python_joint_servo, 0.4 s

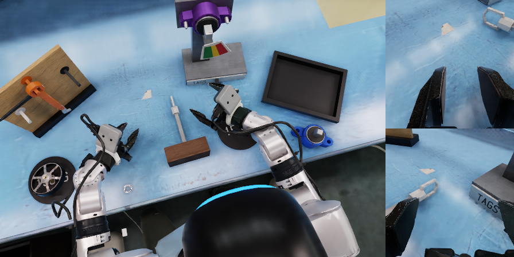R joints -14 -17 8 -5 6 20 31, 343 -48 59, 71 65 -28, 68 -73 3, 82. L joints -7 29 3 -4 -12 21 -41, 309 156 39, 70 -56 -44, -63 -78 -1, 30. Camera 80 40 720, 27 -6 -96, -23 -97 0
right.servo_j([-0.245, -0.291, 0.142, -0.083, 0.109, 0.341, 0.543])
right.gripper.move(0.082)
left.servo_j([-0.126, 0.508, 0.050, -0.075, -0.211, 0.373, -0.724])
left.gripper.move(0.030)

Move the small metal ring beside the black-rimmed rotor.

left.servo_j([0.048, 0.715, 0.104, -0.367, -0.249, 0.595, -0.817])
left.gripper.move(0.028)
